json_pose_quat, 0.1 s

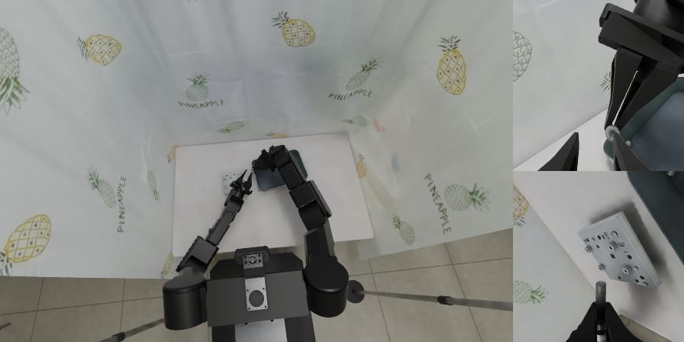R 549 -41 139, -1 77 -64, -52 -55 -65, 6. L 512 -6 158, 88 -48 1, -45 -82 -35, 25. Camera 30 -17 1292, 40 -2 -92, -10 -100 -2
{"right": {"position": [0.549, -0.041, 0.139], "rotation": [0.406, -0.872, 0.245, 0.118], "gripper": 0.006}, "left": {"position": [0.512, -0.006, 0.158], "rotation": [0.052, 0.641, -0.292, 0.707], "gripper": 0.025}}

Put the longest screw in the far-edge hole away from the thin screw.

{"right": {"position": [0.546, -0.038, 0.140], "rotation": [0.414, -0.865, 0.256, 0.123], "gripper": 0.000}, "left": {"position": [0.514, -0.017, 0.153], "rotation": [0.057, 0.642, -0.295, 0.705], "gripper": 0.026}}
